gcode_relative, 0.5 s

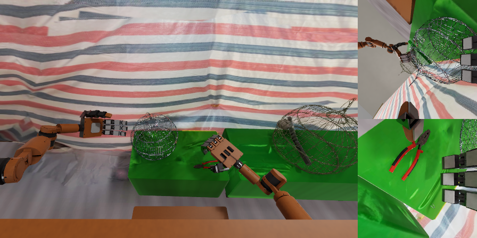R 510 -194 71, 2 -1 -100, -98 18 -2, 68, tips -132 -45 138, -170 -124 133, -146 -153 131, -122 -178 118. L 689 416 233, -26 -90 35, -12 -33 -94, 115, tips -132 41 142, -207 171 112, -182 201 111, -153 225 99. Base. Camera 85 2 893, 69 1 -73, 0 -100 -1

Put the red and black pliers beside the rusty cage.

T1 G91 G1 X1.5 Y0.1 Z-20.8 A0.1 B0.0 C0.0 S67.3
T2 G91 G1 X1.0 Y-0.5 Z-25.0 A0.1 B0.1 C0.1 S114.2
